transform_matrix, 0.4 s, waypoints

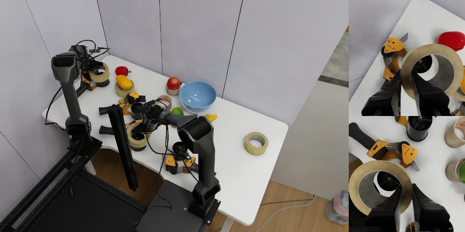R 171 64 122, 21 35 -91, 85 -52 0, 19. L 364 558 124, 34 23 -91, 56 -83 0, 19. Camera -435 -399 1144, 56 30 -77, 48 -88 1
right matrix: 0.478 0.852 0.213 0.171 0.779 -0.524 0.345 0.064 0.406 0.000 -0.914 0.122; gripper: 0.019
left matrix: 0.753 0.565 0.338 0.364 0.514 -0.825 0.234 0.558 0.411 -0.003 -0.912 0.124; gripper: 0.019

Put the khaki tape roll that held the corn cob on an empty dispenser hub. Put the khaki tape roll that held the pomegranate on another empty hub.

right matrix: 0.477 0.852 0.215 0.172 0.777 -0.523 0.351 0.066 0.411 -0.001 -0.912 0.123; gripper: 0.000
left matrix: 0.751 0.564 0.344 0.366 0.515 -0.826 0.229 0.561 0.413 0.005 -0.911 0.116; gripper: 0.000
